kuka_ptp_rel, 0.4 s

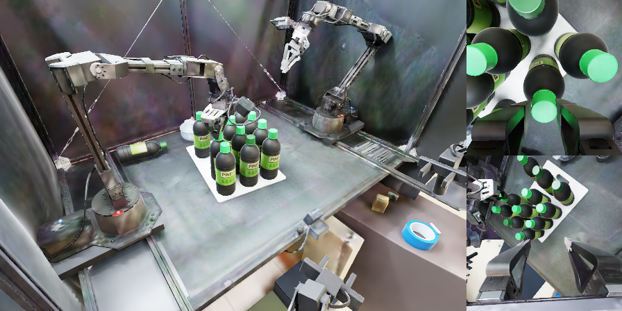R joints -10 -35 18 0 71 51, 46 -182 346, 9 57 -82, 52 -73 -44, 56. L joints 3 -3 14 -1 76 60, 14 122 194, -1 -2 -100, -55 84 -1, 28. Camera -570 479 604, 66 -47 -59, -58 -82 0

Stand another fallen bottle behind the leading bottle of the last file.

L: PTP_REL {A1 0.08, A2 0.36, A3 -0.45, A4 -0.35, A5 0.94, A6 35.24}
L: GRIP(0.0)
